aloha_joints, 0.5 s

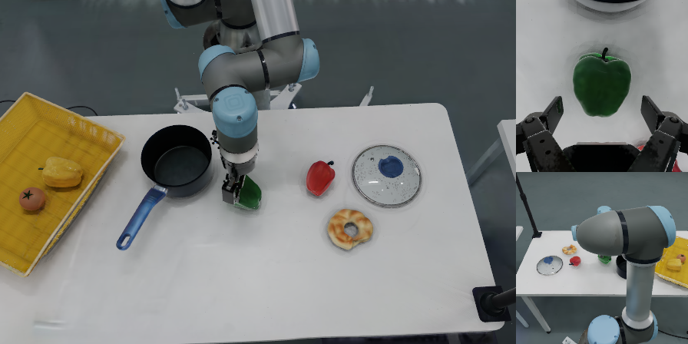R joints 135 -105 -111 -54 90 128, 470 274 81, 0 0 -100, -99 -12 0, 88. Camera 827 523 1000, -39 -22 -89, -48 88 -1
[2.348, -1.834, -1.931, -0.947, 1.572, 2.228, 1.00]

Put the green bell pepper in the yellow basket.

[2.348, -1.891, -1.966, -0.857, 1.573, 2.227, 1.00]
